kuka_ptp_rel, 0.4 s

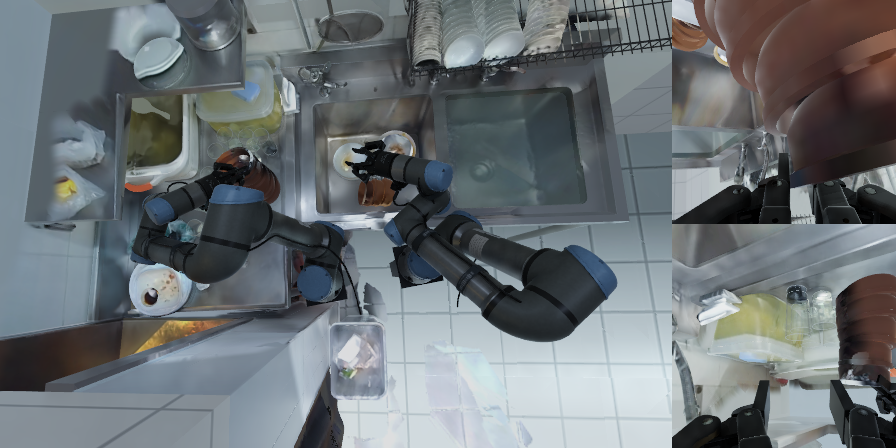R joints -59 -60 -149 -2 108 169, 366 -20 669, 53 69 -50, -79 61 1, 42. L joints -24 -114 -97 83 -47 149, 413 342 638, 44 -69 -57, 88 44 15, 13. Camera -7 1 1660, 17 7 -98, -19 -98 -10

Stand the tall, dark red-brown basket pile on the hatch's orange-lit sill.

L: PTP_REL {A1 3.50, A2 6.79, A3 -5.35, A4 3.92, A5 3.85, A6 -7.70}
L: GRIP(0.2)
